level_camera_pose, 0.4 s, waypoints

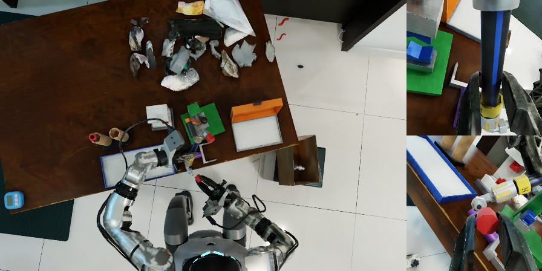R -12 1113 -39, -79 -1 61, 51 -57 65, 19. L -32 1052 56, 86 45 22, 42 -39 -82, 18. Camera 1189, 0 99 10, 100 0 0
R497778240421499561551443565019 L492763264586545522542461418018

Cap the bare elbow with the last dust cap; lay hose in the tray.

R496778239420499560550444566000 L492763264587545522541461418000
